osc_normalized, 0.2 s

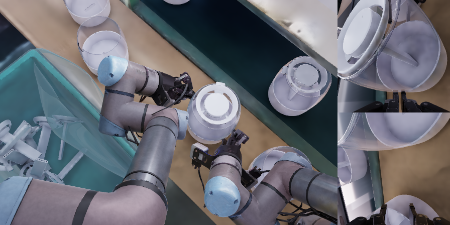R 333 -74 111, 56 -36 -75, -37 70 -61, 37. L 490 8 116, -8 -69 -72, -35 69 -63, 6. Camera 148 156 1066, 30 -7 -95, -22 -98 0

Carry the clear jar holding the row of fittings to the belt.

[0.062, -0.031, 0.001, 0.000, 0.000, -0.011, 0.17, 0.067, -0.034, 0.002, 0.000, 0.000, 0.000, 0.86]
